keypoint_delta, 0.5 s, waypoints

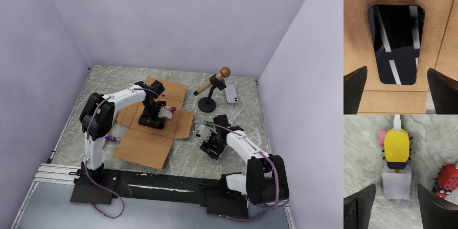R 236 900 336, -22 97 13, 52 0 86, 61. L -93 875 515, 22 98 -4, -25 1 -97, 86. Camera 924, 2 85 53, 100 -2 0

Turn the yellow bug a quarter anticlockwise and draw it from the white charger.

R500502500496500498502500506 L499484500503502499507498507
